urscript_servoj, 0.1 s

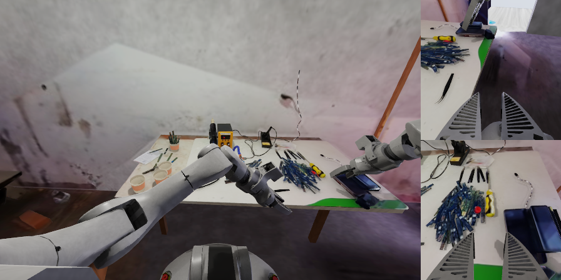R joints -54 -51 -1 -76 16 -73 39, 377 -543 92, 56 6 -83, 2 -100 -6, 64. L joints 46 10 52 -94 -7 56 -44, 228 -244 61, 12 -71 -69, -99 -16 0, 44. Base. Camera -244 23 583, 89 2 -45, 2 -100 -1
servoj([-0.9381, -0.8959, -0.0217, -1.3178, 0.2838, -1.2777, 0.6803]) # right
rq_move(119) # right
servoj([0.8048, 0.1727, 0.9151, -1.6359, -0.1219, 0.9808, -0.7639]) # left
rq_move(161) # left
set_base([0.000, 0.000, 0.0000])

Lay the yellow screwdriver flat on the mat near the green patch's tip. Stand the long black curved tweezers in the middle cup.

rq_move(162) # left
set_base([0.010, 0.001, 0.0000])
